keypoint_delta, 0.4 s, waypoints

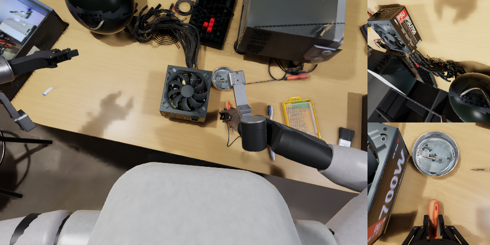R 157 806 198, -5 91 42, 99 0 12, 16. L -295 568 291, 67 52 53, -74 52 43, 33. Camera 834, 0 98 19, 100 0 0

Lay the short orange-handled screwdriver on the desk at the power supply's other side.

R508385575511475543480475539 L500500500497502502503498498
